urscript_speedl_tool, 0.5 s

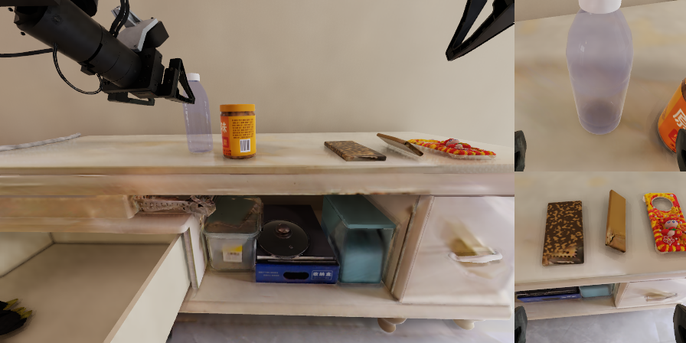R 271 -62 234, 9 59 80, 99 0 -10, 97. L -178 -21 403, 27 43 86, 95 0 -30, 98. Camera 105, -1 32 95, 100 2 0

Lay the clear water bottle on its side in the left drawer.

speedl(in_tool([0.000, 0.000, 0.000, 0.00, 0.00, 0.00]), a=5) # right
rq_move(2) # right
speedl(in_tool([0.066, 0.012, 0.070, 0.14, 0.00, -0.07]), a=5) # left
rq_move(23) # left
